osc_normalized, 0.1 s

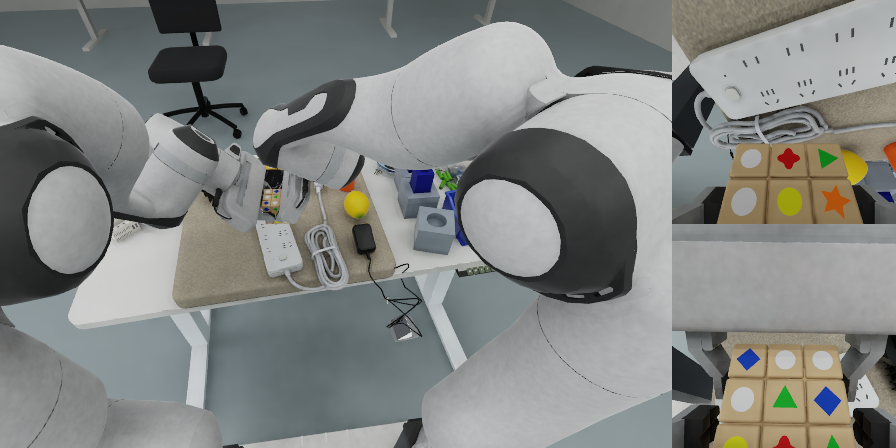R 463 48 204, 4 49 -87, 100 -9 0, 77. L 464 75 193, -6 -70 -71, 100 -9 0, 57. Camera -119 -2 728, 69 -8 -72, -12 -99 0

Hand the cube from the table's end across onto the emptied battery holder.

[0.000, 0.000, 0.000, 0.003, 0.002, 0.001, -0.84, 0.000, 0.000, 0.000, 0.000, 0.000, 0.000, -0.30]
